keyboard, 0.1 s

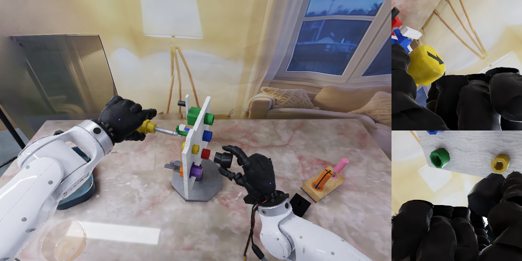R 81 455 347, -96 -1 28, -21 68 -70, 33, tips -17 -127 181, -16 -175 184, -18 -134 104, -4 -136 98, 14 -135 95. L -138 398 416, 46 83 32, 22 -46 86, 34, tips 7 129 197, 8 176 185, 1 131 108, 14 131 99, 30 132 94. Camera 720, 0 71 71, 100 0 0

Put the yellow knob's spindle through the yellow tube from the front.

R> d1 x33 L> d3 x34
